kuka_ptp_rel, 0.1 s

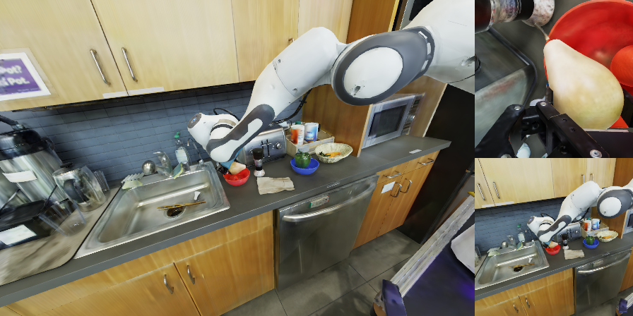R joints 35 61 -6 -62 -32 117 27, 711 303 222, 27 -46 -85, -28 80 -52, 66. Camera 75 560 600, 82 -37 -43, -46 -88 -12

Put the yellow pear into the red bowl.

PTP_REL {A1 0.18, A2 0.17, A3 -0.19, A4 -0.03, A5 -0.16, A6 0.14, A7 0.25}
GRIP(25.7)
